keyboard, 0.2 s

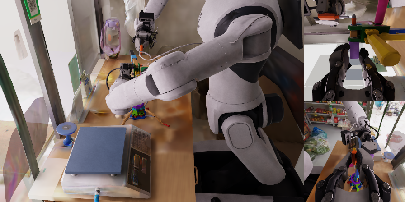R -46 475 1097, -3 3 -100, -100 -6 3, 10. L -107 547 1026, 4 1 100, -2 100 -1, 19. Camera 825, 0 58 82, 100 0 0

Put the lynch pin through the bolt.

R> a1 s14 k1 l1 x10 L> x15
